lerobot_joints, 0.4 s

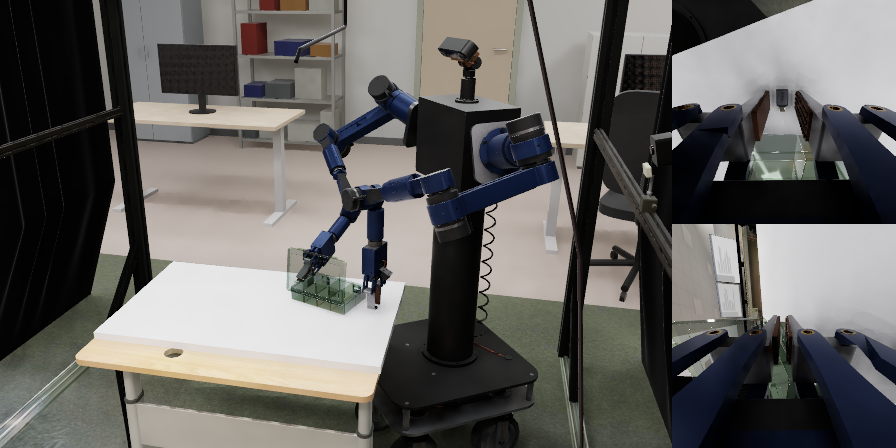R joints 133 -62 96 132 46 -157, 454 -78 39, 72 61 -34, -22 -27 -94, 5. L joints 12 70 -88 99 -69 -31, 297 130 22, 0 1 -100, 78 63 0, 27. Camera 980 1676 882, -32 -88 -34, -94 34 0
{"right_j1.pos": 133.0, "right_j2.pos": -62.5, "right_j3.pos": 96.4, "right_j4.pos": 131.5, "right_j5.pos": 45.6, "right_j6.pos": -157.0, "right_grip.pos": 7, "left_j1.pos": 12.3, "left_j2.pos": 70.1, "left_j3.pos": -87.7, "left_j4.pos": 99.2, "left_j5.pos": -68.6, "left_j6.pos": -31.2, "left_grip.pos": 35}

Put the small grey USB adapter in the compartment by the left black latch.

{"right_j1.pos": 132.9, "right_j2.pos": -62.4, "right_j3.pos": 96.5, "right_j4.pos": 131.5, "right_j5.pos": 45.4, "right_j6.pos": -156.8, "right_grip.pos": 0, "left_j1.pos": 12.9, "left_j2.pos": 70.2, "left_j3.pos": -87.6, "left_j4.pos": 99.7, "left_j5.pos": -67.9, "left_j6.pos": -31.6, "left_grip.pos": 35}
